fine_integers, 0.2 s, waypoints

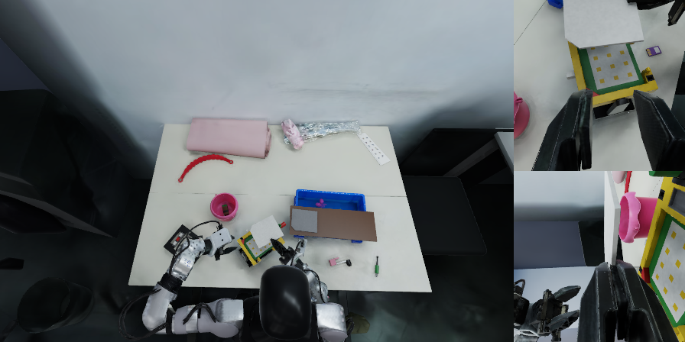R 240 11 174, 72 69 -9, -4 -9 -99, 3. L 221 152 211, 29 -71 -64, -92 -38 1, 32. Camera 15 51 1146, 47 3 -88, 4 -100 -1
23958,1061,17439,-15794,6374,-6432,284,22080,15173,21114,20681,-13723,9592,3218

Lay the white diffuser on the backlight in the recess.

22875,2364,16453,-15675,6228,-5412,0,22086,15172,21129,20677,-13740,9597,3244
